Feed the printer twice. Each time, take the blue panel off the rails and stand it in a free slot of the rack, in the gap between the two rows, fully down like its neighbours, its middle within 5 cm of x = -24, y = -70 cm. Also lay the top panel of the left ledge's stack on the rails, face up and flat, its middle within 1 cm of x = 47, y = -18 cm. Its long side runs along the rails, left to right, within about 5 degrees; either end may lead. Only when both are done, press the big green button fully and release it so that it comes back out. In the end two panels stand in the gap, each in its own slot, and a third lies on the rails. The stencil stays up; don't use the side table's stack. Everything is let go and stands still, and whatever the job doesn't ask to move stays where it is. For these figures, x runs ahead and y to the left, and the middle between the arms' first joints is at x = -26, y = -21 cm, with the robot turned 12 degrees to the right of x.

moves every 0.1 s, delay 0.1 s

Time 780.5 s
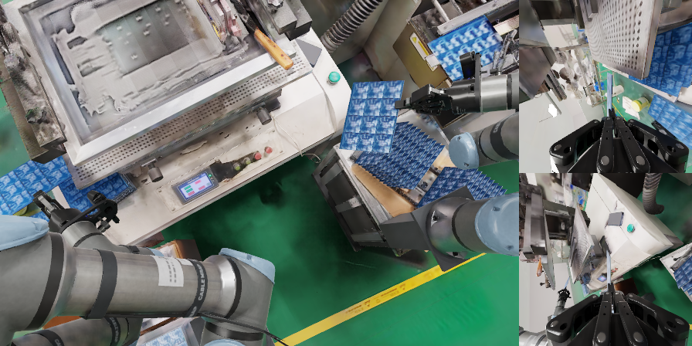C579 R585701333420559510558581489002 L370694276422533553508590457002

R617531470492513483498 L656495539531496510499
R614532467492514483498 L645508539526503505498
R610533462492514482498 L623518550518509499498
R608534459491515481498 L605525562512514495499
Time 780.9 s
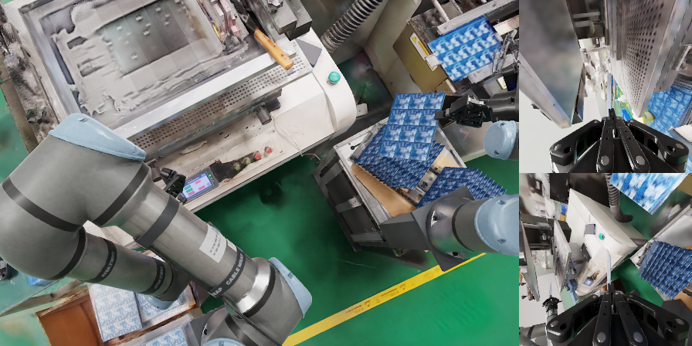C579 R613709328430570514567571478002 L406691289416510554499598481002

R604533453490515481498 L587525577506517492499
R602533447489516481498 L575524589502519491499
R596533438487516481498 L565518599498520490499
R592532431485516482498 L559511605496520490499
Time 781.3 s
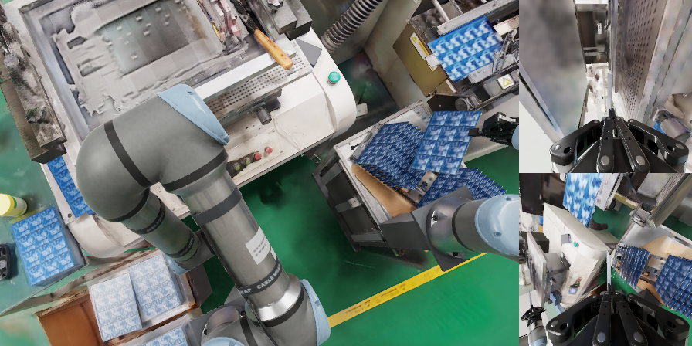C579 R639717319445582517574557465002 L428697307425510565502599488002

R579537428484516484498 L552505609494520490499
R567542428484515486498 L548500610493519490499
R545545443487512490498 L536499599494516492499
R526546459490509493498 L525499587495513493499
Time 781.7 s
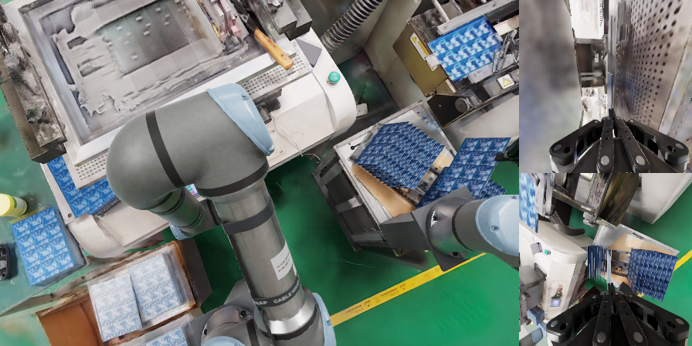C579 R660725304459590513575541449002 L439700333437519576508598483002

R512536474494505496498 L513503567497508496499
R504524486496503498498 L504507550498505497499
R501514492 L500506532499503499499
R500507496 L498505519
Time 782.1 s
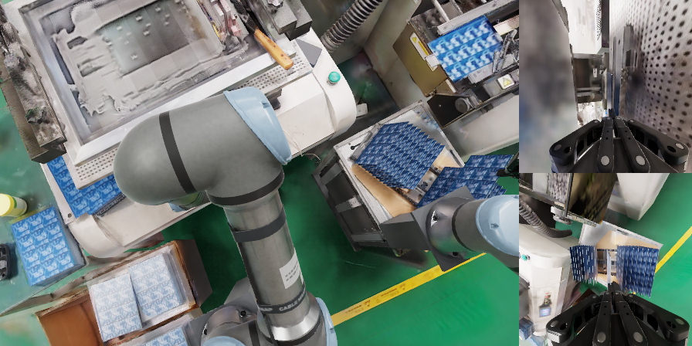C579 R665734296464593509574534442002 L443700351445523580511597479002

R500504497 L498505510
R500502498 L499504505
R500501498 L499503502
L499502501
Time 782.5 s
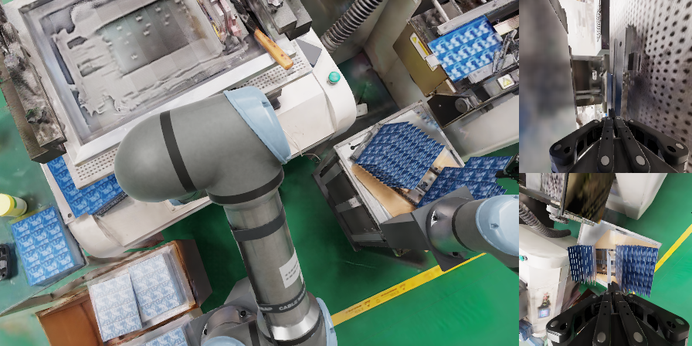C579 R665736296465593509574534442002 L443701354446524581511597479002

L499502500
L499502500
L499502500
L499502500
L499502500
L499502500
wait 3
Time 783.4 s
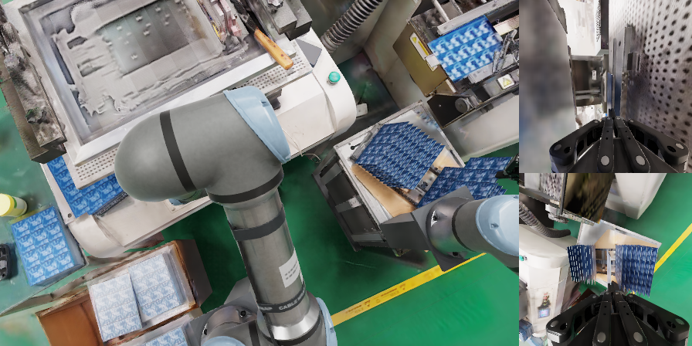C579 R665736295465593509574534442002 L443701354446524581511597479002

hold
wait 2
L500500500500500500525
L500500500500500500525
L500503500498500497525
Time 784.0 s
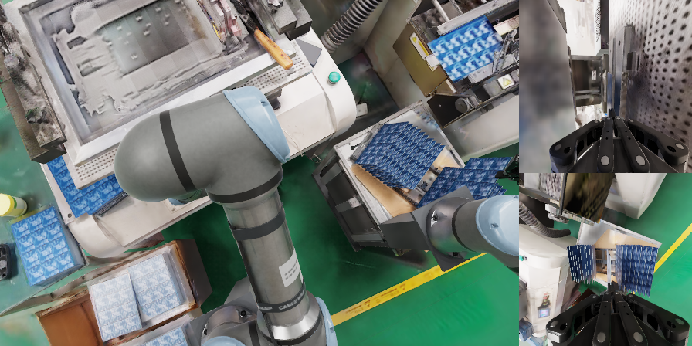C579 R665736295465593509574534442002 L442701354446524581511597479002

L499505501496499494525
L499511501491499491514
L500515500486499489500
R498512504500500499498 L500518500484500489500
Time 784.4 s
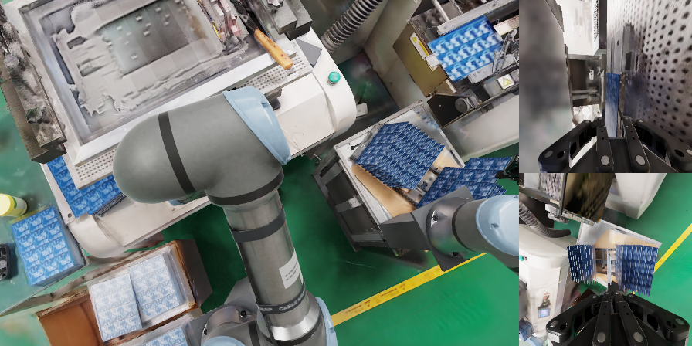C579 R665736295465593509574534442002 L442703355447529579515596475027

R495524507499500498498 L500518500484500489500
R490546512 L508513488488500492500
R486563516498501498498 L515507476492500495500
R481577518 L528498455495500497500
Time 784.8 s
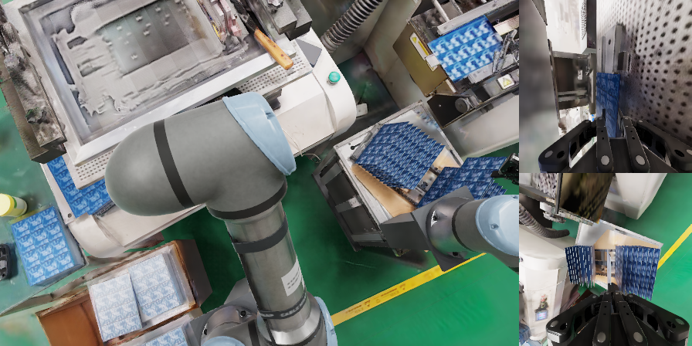C579 R664741297466594508574532441002 L442707354450543575524590464027

R478584519 L539491438
R479578517 L540487435
R481570515 L539486437
R486549510 L528489454
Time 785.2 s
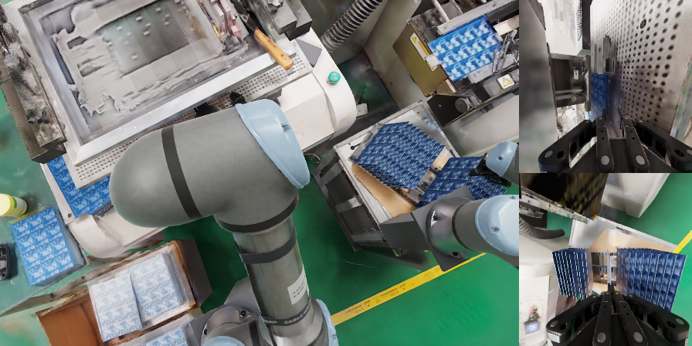C579 R659760301467594507574531440002 L451706342451546573525589461027

R490532506 L519492470
R494518503 L511495483
R497509502 L506497492
R499504501 L503498496
